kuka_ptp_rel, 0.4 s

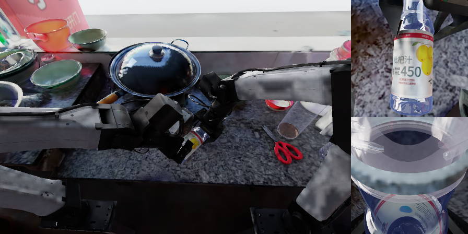R joints 35 104 69 -45 -21 76, 260 -54 73, -7 39 -92, -63 -73 -26, 64. L joints -61 78 50 -26 -12 -16, 198 21 136, 45 -41 -79, -66 -75 1, 98. Camera -79 0 566, 65 5 -75, 5 -100 -3

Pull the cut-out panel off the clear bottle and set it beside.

R: PTP_REL {A1 -1.36, A2 1.55, A3 -0.17, A4 0.25, A5 -1.79, A6 0.29}
R: GRIP(57.0)
L: PTP_REL {A1 -0.43, A2 2.81, A3 -1.37, A4 4.44, A5 0.24, A6 0.89}
